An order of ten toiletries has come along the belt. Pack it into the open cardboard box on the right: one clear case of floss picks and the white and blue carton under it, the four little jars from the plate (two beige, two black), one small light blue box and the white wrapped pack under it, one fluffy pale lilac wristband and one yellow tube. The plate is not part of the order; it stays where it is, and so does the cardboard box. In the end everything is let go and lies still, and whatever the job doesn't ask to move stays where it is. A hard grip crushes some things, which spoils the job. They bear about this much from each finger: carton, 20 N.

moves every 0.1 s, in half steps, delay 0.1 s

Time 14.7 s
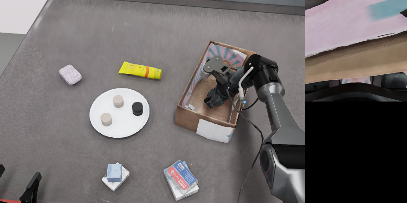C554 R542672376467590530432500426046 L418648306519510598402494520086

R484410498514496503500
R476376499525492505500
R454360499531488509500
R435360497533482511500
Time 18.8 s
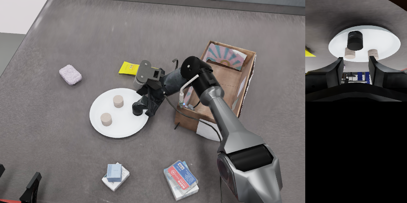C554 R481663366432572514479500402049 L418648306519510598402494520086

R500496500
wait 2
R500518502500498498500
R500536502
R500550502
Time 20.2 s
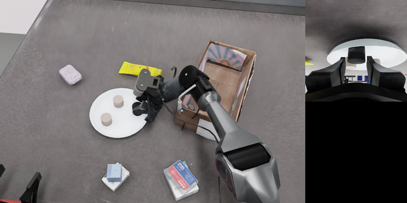C554 R481671366431571515480501402039 L418648306519510598402494520086

R501512494496500498491
R501510494496500498492
R501510494496500500495
R502508496498500500495
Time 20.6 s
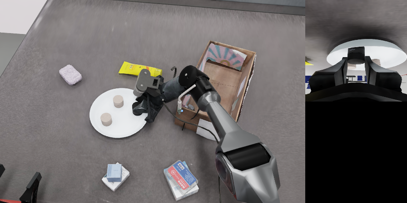C554 R481671366431571515480501402034 L418648306519510598402494520086

R501482494498500498505
R501454494
R511412491500504500500
R517376490504506504500
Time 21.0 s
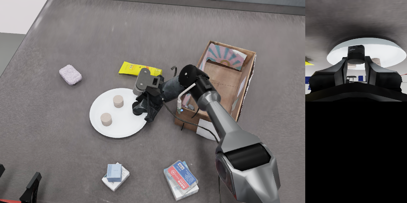C554 R481669366432572514478499402034 L418648306519510598402494520086

R533352488511510507500
R549338491517512508500
R569344489521514510500
R579358484521514510500
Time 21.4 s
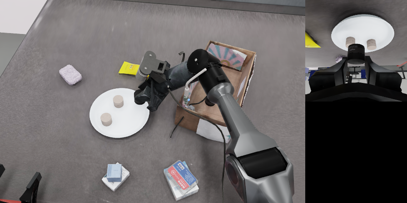C554 R485649364431569520474501403034 L418648306519510598402494520086

R587370483523512510500
R589374485525512509500
R583390489525510509500
R578408492523510510500
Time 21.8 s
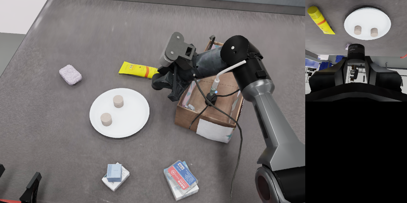C554 R498628361430564532467510406034 L418648306519510598402494520086

R550442497517506506500
R526470503511504505500
R509486507506502503500
R505492510
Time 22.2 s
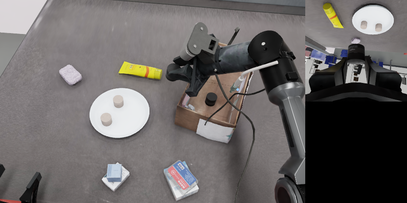C554 R506620359429559538464516408034 L418648306519510598402494520086

R505492510
R505490510
R505492510
R503492510
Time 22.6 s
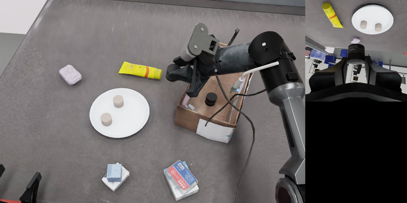C554 R506620359429559538464516408034 L418648306519510598402494520086

R503494508
R501496506
R500496504
hold
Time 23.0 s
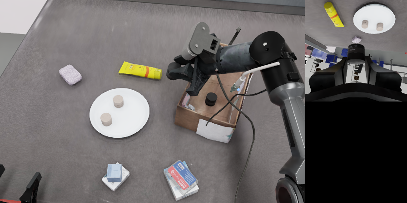C554 R507619360429558540463517409034 L418648306519510598402494520086

hold
hold
hold
hold
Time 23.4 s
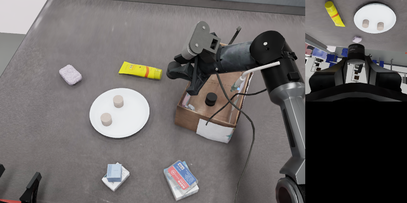C554 R507619360429558540463518409034 L418648306519510598402494520086

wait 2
R521508508
R542512516502502500500
R560526516500506498500
R568540511496506498500
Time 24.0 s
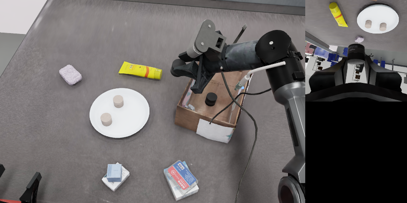C554 R511618362429556543461519410034 L418648306519510598402494520086

R565556507492506497500
R561558508491506495500
R553564510489504495500
R546570515487504495500
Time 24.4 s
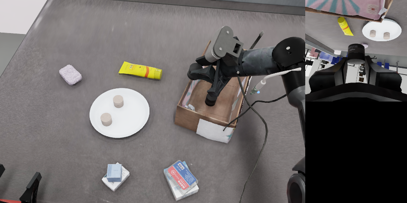C554 R522624364432559545457518412034 L418648306519510598402494520086

R538582520483502496500
R532588521483502496500
R524588522481500494500
R519584524483498494500
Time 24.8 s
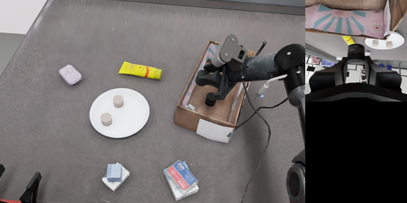C554 R528636368435562543455513412034 L418648306519510598402494520086

R508582523483498494500
R500582518481498496500
R494582515479498496500
R487580511481496496500
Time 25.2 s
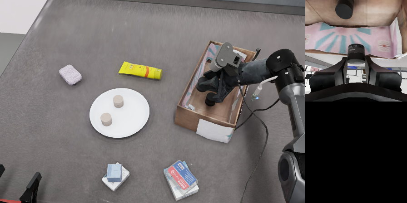C554 R531649374437567539454508412034 L418648306519510598402494520086

R486554501486496497500
R487546493490496497500
R487542491492494497500
R491542491494494497500
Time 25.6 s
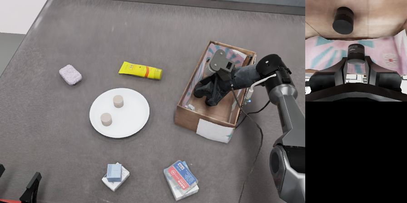C554 R530659376438570535453502412034 L418648306519510598402494520086

R491538487494494497500
R490534485494494499500
R488530483494492499500
R488526481496492498500
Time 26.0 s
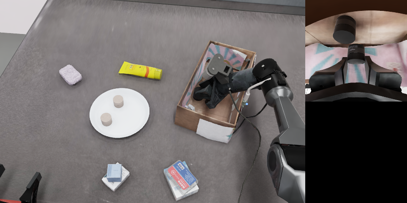C554 R530665377439571535453502412034 L418648306519510598402494520086

R488524481496492498500
R486522481496492500500
R486522481494492501500
R486522479494492501500
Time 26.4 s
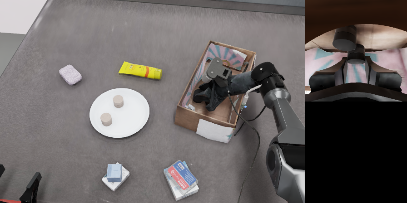C554 R531668377439571535453503412034 L418648306519510598402494520086

R486516479494494501500
R486510479494494501514
R486506479494492501511
R486504477494492501505
